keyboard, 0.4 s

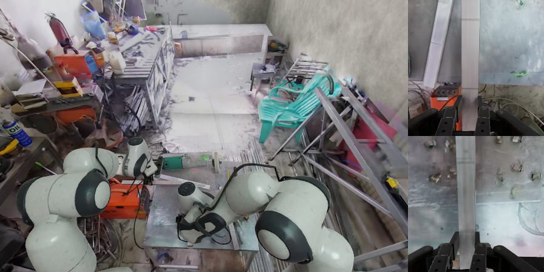R -84 1036 384, 0 100 -3, 100 0 0, 26. L -328 1016 636, 0 100 0, -2 0 -100, 26. Camera 1107, -1 71 70, 100 2 0

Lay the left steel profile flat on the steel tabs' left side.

R> a48 f1 w7 x26 L> x26
